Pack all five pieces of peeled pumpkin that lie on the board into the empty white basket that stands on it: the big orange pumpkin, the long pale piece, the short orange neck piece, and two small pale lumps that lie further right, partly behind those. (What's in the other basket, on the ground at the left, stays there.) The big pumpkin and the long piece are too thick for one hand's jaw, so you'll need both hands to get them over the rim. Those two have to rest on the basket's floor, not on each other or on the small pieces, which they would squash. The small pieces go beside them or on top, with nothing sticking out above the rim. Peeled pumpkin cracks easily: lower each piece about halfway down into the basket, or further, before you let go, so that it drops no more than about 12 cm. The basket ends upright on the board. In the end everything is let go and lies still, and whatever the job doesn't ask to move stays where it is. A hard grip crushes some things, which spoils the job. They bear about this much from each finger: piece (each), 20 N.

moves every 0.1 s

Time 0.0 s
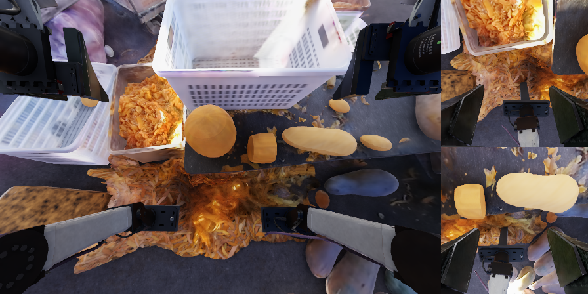C571 R572563300501588548600499500087 L426563301501589545600499498087

R493510499499500501500
R486520497498500503500
R478529495497500504500
R474528495499500504500
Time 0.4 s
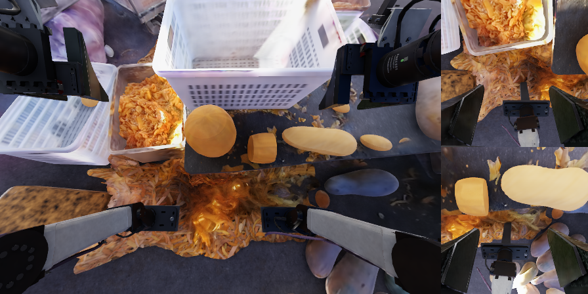C571 R568572299497591542600502501087 L426563301501589545600499498087

R478519497502501504500
R478519499502502504500
R477522499502503504500
R475525498501502505500
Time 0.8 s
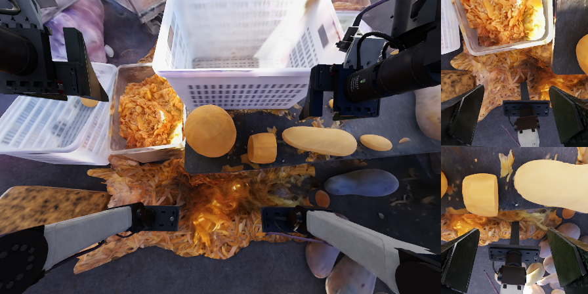C571 R561582297494592538600506502087 L426563301501589545600499498087

R475527498501502505500
R475526499501502505500
R475525499501502505500
R476523499501502505500
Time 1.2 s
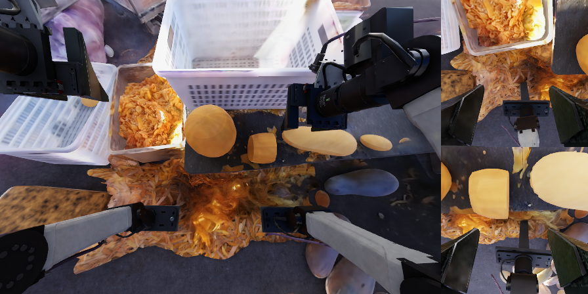C571 R553593295490593534599510501087 L426563301501589545600499498087

R479520500502503505500
R481516500502502505500
R483512501502502505500
R487505501503502504500
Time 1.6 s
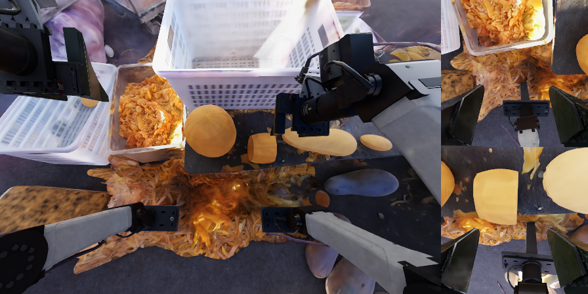C571 R549599294488594533599512500087 L426563301501589545600499498087

R488504500502501504500
R488504499502501504500
R489504498501500503500
R489504497501500503500
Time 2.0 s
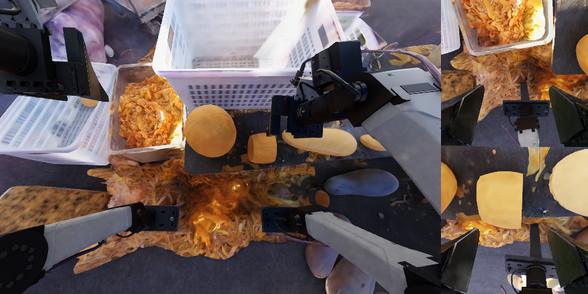C571 R547602295487593533599514499087 L426563301501589545600499498087

R489503497501500503500
R490504497501500503500
R490504496500500503500
R492502497501500503500
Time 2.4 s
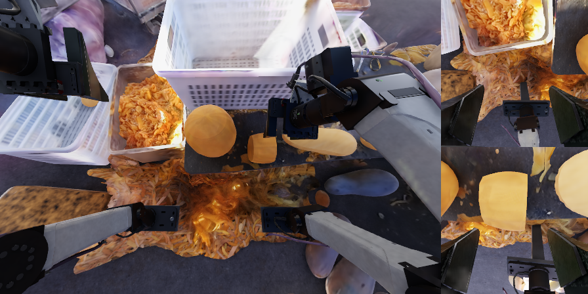C571 R545605295487593533599515499087 L426563301501589545600499498087

R493499497501500503500
R494498497
R495497497
R495497497
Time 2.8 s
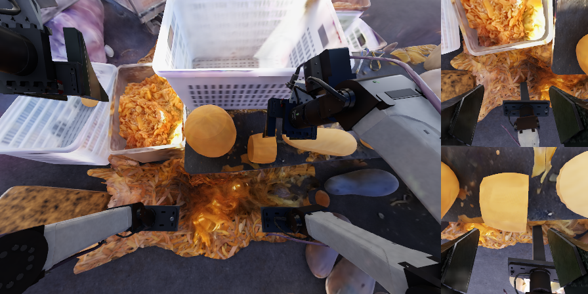C571 R545605295486593533599515498087 L426563301501589545600499498087

R495497496
R495497497
R496497498
R498499498
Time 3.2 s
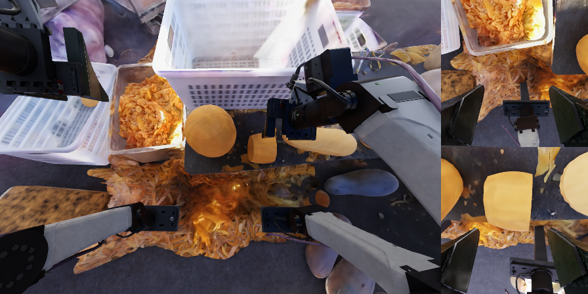C571 R544604294485593534599517499087 L426563301501589545600499498087

hold
hold
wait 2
R500501500502500501500
R500503501505500503500
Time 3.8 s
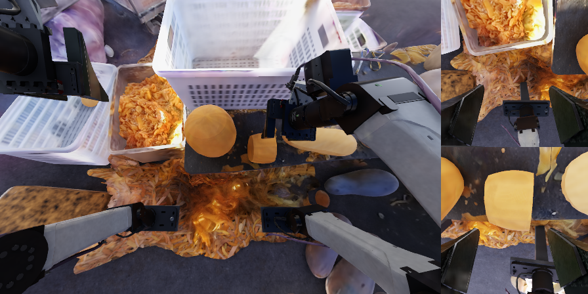C571 R543605293484593534598518499087 L426563301501589545600499498087

R499509502510500505500
R498513506514500506500
R498518510512500505500
R498520514510500504500
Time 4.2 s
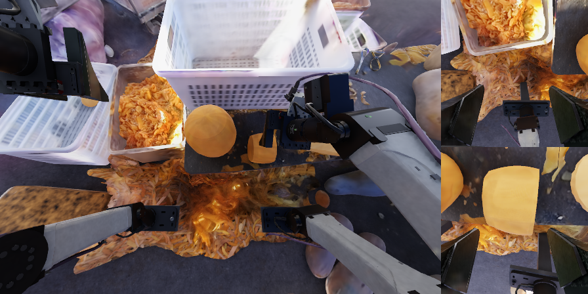C571 R542611290479589540597522501087 L426563301501589545600499498087

R498520517507500502500
R498519515506501502500
R496512514505501501500
R493509512504501501500
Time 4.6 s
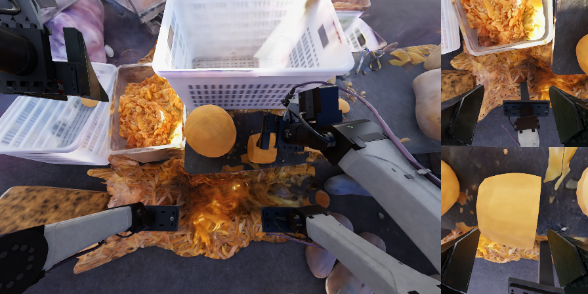C571 R542617292478587544597524502087 L426563301501589545600499498087

R489505511503501500500
R485505508
R488506507
R491507507501503499500
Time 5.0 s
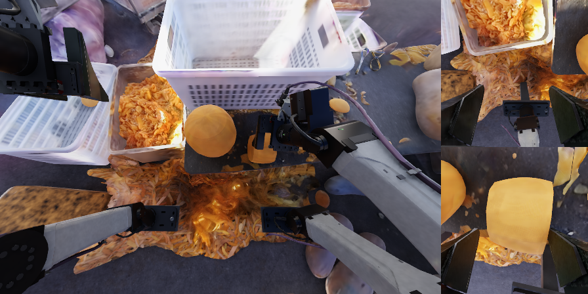C571 R538617293478586545597523503087 L426563301501589545600499498087

R491508507500502498500
R490509506500501497500
R490509506500501493500
R490508506501501490500
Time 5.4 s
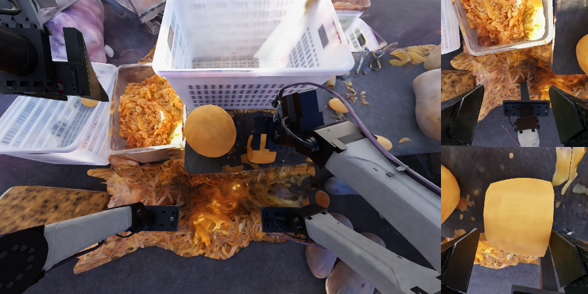C571 R537620292486588546599515503087 L426563301501589545600499498087

R491509506501501488500
R493508508501501487500
R495509509501502490500
R495509510502502493500
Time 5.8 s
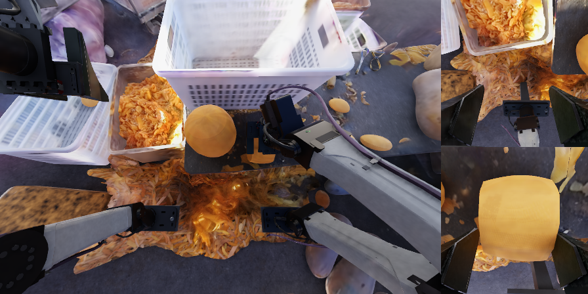C571 R537624291498590544600501504087 L426563301501589545600499498087

R496511511502502497500
R497514511503501499500
R497514510
R498515508
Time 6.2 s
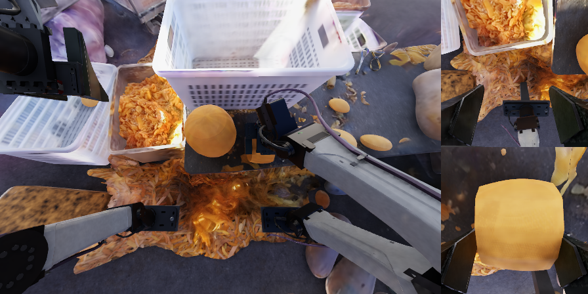C571 R537627292500589546600499503087 L426563301501589545600499498087

R498514508
R499514507
R500514506
R500511505
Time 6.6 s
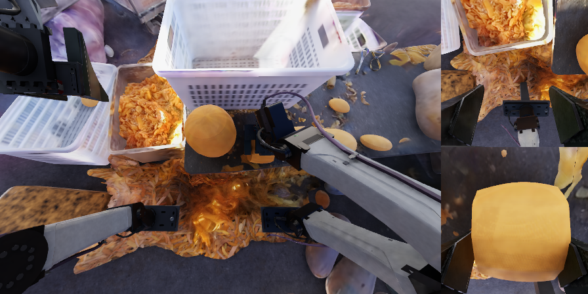C571 R536630293499589546600499503087 L426563301501589545600499498087

R504509505
R507507505
R506506505
R506505505
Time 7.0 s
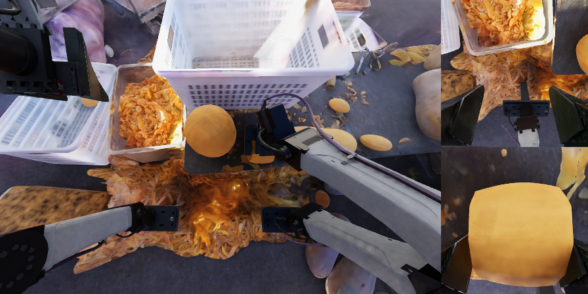C571 R536631293498589547600501503087 L426563301501589545600499498087

R505504505
R505504504500500498494
R505505504500500497494
R505505504500500497488
